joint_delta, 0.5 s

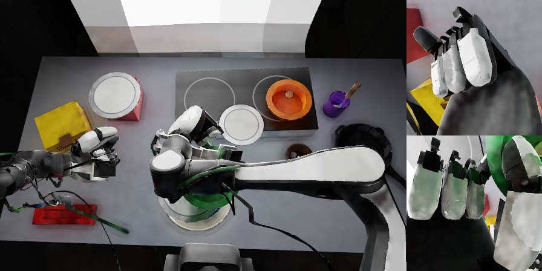R joints -7 -106 60 -56 -88 -10, 374 7 165, -21 -3 -98, -97 -10 21, 3, tips 44 86 63, 45 57 68, 26 75 5, 39 74 -10, 51 73 -28. L joints 53 -44 66 -42 24 -64, 444 267 101, 89 -43 -17, -15 6 -99, 23, tips 19 -96 76, 19 -47 77, 18 -73 13, 35 -73 3, 51 -72 -7. Camera 150 -8 870, 36 4 -93, 2 -100 -4

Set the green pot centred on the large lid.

R494420537488541466497t500500500i500500500 L500500500500500500506t500500500i500500500m500500500
